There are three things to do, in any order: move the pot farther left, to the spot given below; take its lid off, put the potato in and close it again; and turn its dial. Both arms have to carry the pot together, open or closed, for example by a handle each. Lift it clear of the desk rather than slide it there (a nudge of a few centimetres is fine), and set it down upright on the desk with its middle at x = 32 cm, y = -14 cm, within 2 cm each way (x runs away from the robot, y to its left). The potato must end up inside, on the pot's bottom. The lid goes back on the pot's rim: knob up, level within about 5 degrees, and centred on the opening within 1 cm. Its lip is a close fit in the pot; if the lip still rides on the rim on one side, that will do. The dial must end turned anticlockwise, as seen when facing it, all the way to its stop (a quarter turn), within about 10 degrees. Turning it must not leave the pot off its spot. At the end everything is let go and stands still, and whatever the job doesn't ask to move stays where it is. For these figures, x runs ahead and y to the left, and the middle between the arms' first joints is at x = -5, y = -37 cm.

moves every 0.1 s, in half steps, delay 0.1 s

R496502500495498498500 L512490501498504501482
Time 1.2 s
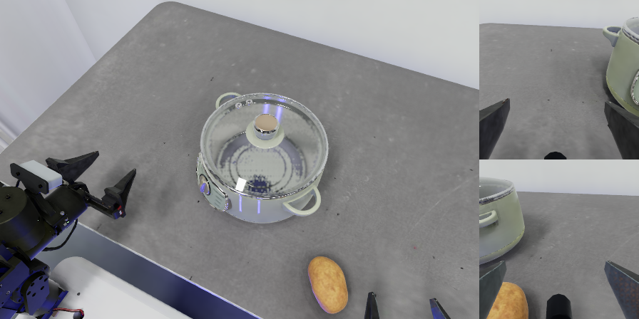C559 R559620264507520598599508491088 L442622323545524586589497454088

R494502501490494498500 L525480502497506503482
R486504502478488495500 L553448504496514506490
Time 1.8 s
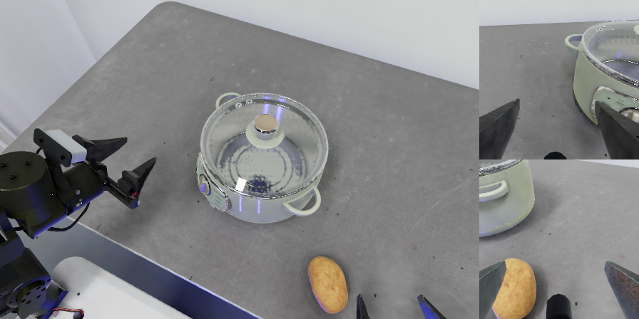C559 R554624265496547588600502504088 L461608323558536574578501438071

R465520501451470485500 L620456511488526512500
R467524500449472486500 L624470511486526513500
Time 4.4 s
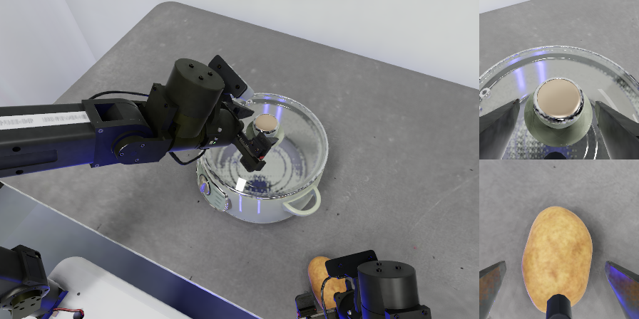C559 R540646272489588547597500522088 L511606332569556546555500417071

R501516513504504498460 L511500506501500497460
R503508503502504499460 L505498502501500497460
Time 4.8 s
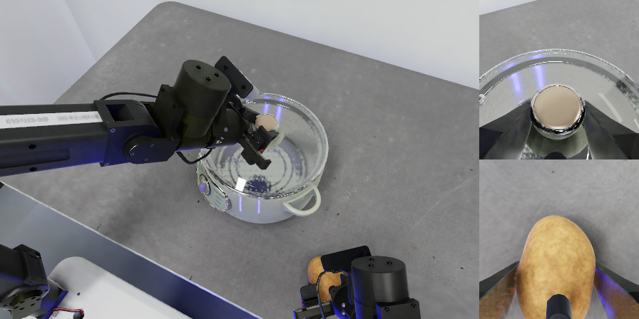C559 R540648273489587548598500522060 L513607332570555546555500416045

R504504498499502498460 L503498501500500500460
R504504500499502498460 L503498501501500497460
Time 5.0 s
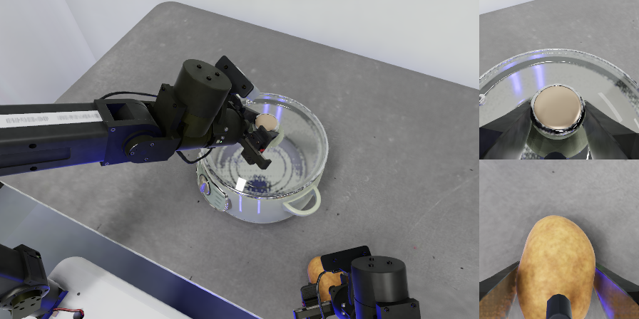C559 R540648273489587548598500522059 L513607332569555546555500416045

R504502498499502498460
R503486501 L503478501
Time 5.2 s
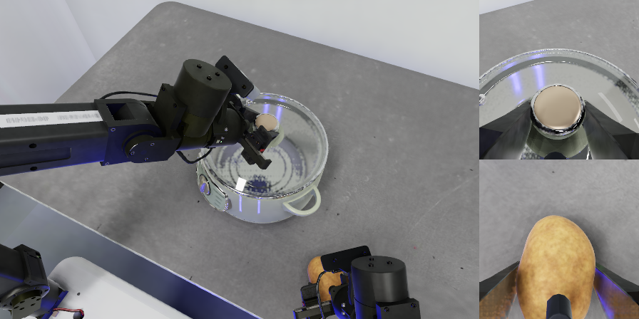C559 R540648274489587548598500522059 L513607332570555546555500416045

R501468502 L503460501
R497424508502500499490 L498436501
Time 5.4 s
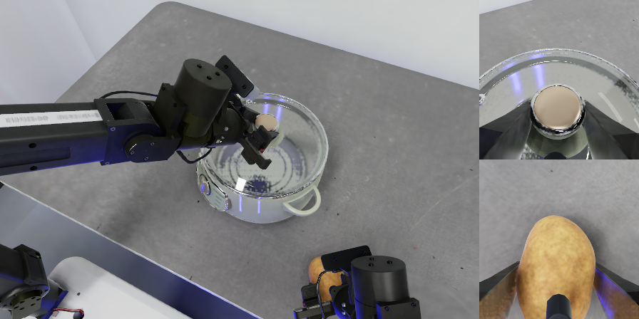C559 R540646273491588547598499521059 L512606332568557545555500416045

R492390512 L499410503
R491372513501498502490 L470418516504500494490
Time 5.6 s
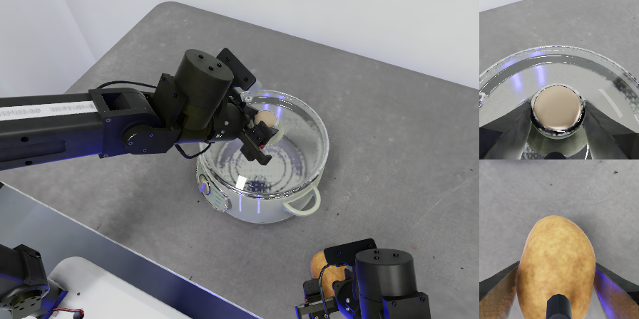C559 R539635276490586549598499521059 L512601332567559544555500416045

R491372509 L444434532505500491490
R481382526496496502490 L406458550506500493490
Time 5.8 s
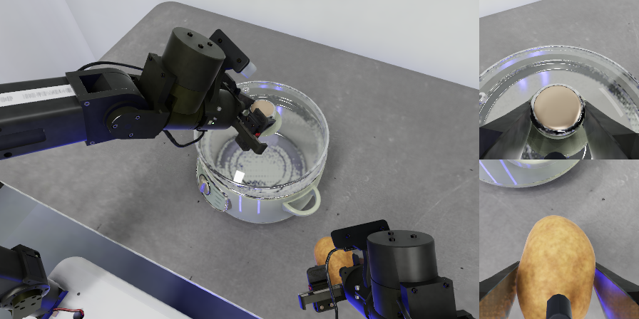C559 R538622278490586550598499522059 L506596334569558544555498416045

R473394546498494501490 L386472557508500494490
R458430577 L380476555506504495490
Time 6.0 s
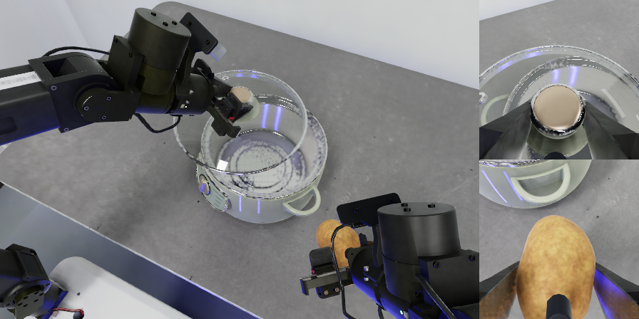C559 R535610285488586549597500524059 L491596342567559546558499418045

R449458599500496500490 L385476551508506494490
R444486612 L392474548507508492490
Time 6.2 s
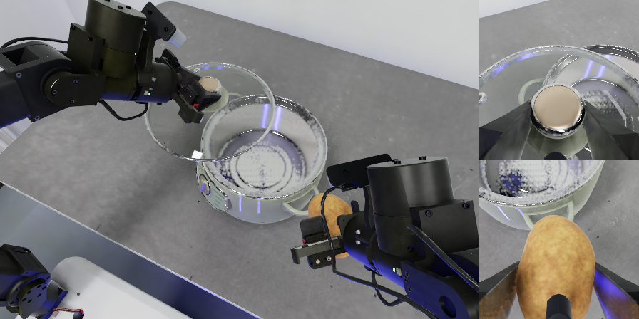C559 R531608293488587549597499525059 L481596346566559546558498419045

R442492617501498502490 L396474546507510492490
R441496620503498501490 L427476532508510494490
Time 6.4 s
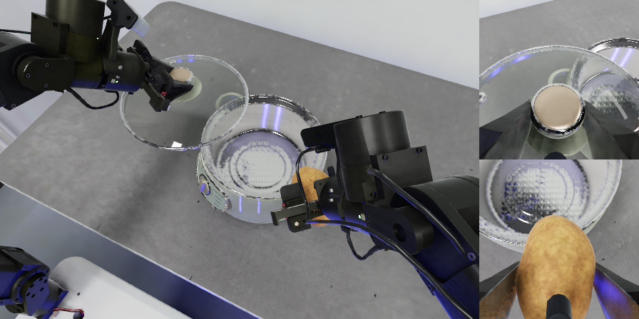C559 R524608308487587548597500526059 L467596352566559547559497420045

R441496620503496501490 L456472518510510493490
R445498614 L493468503509512491490
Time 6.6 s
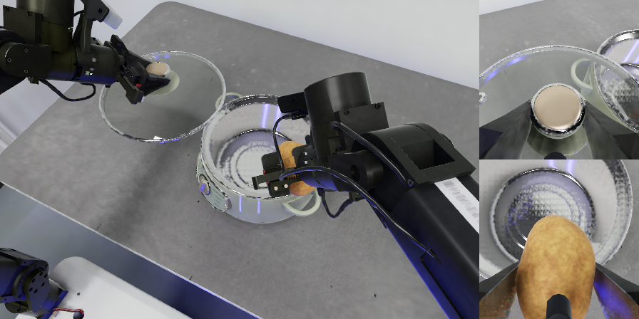C559 R520608317487586549596499527059 L463597354565559547559498420045

R448500606 L510468498509512491490
R462502575500498500490 L514470498509510491490
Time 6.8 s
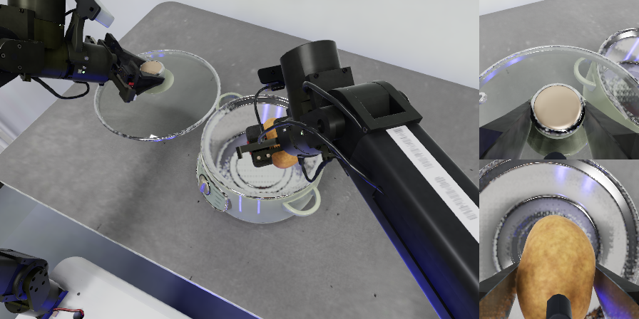C559 R514608329486586550596500527059 L462596354566559546558498419045

R475504547 L513470499509508491490
R490498520 L513470499509508491490
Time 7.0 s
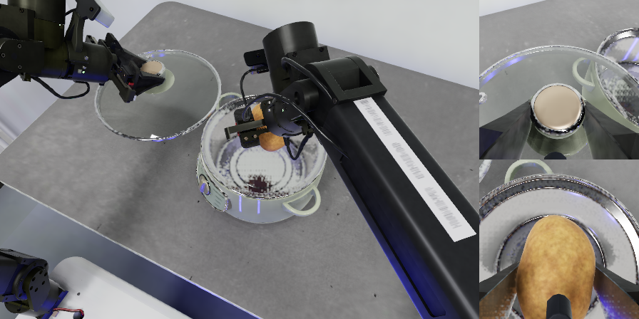C559 R512608334486586549596500528059 L462596354567559546558498418045

R494498507 L511470499507508492490
R496498500 L509474500508506494490
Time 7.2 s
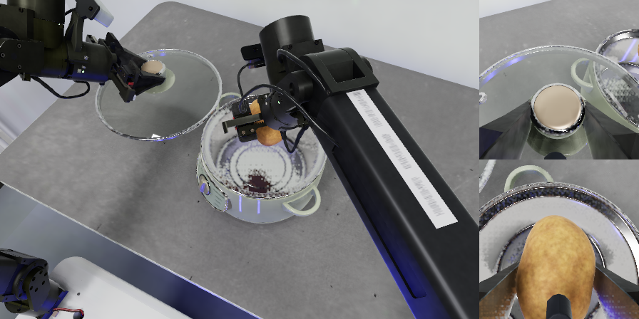C559 R512608335486586549596500528059 L463595354569557545556498417045

L505484502505502497490
L503494501
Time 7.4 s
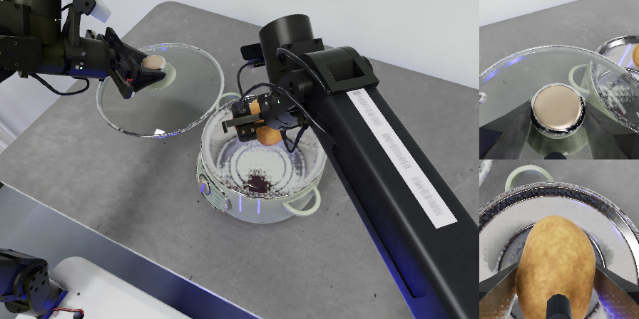C559 R512608335486586549596500528059 L464593354570555546555499417045

hold
hold
